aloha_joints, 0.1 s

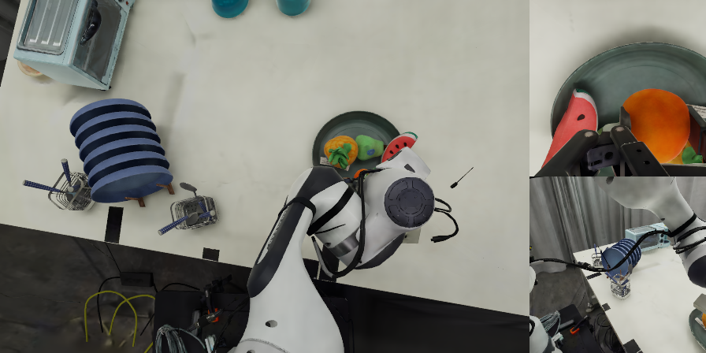R joints -27 14 -7 -124 16 146 -43, 500 -329 129, 18 1 -98, 7 100 2, 47. Camera 421 -205 926, 13 15 -98, -2 -99 -15
[-0.479, 0.250, -0.130, -2.160, 0.277, 2.540, -0.755, 0.53]

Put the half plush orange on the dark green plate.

[-0.501, 0.374, -0.101, -2.105, 0.335, 2.638, -0.826, 0.08]
